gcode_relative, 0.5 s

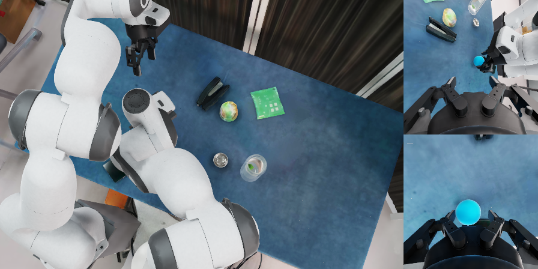R 377 235 39, -2 -2 -100, -35 -94 2, 85. L 517 332 169, -49 -35 -79, -83 -8 55, 85. Camera 218 -64 1473, 16 11 -98, 53 -85 -1

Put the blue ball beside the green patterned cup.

T1 G91 G1 X0.1 Y0.5 Z0.2 A0.0 B0.0 C0.0 S85.0
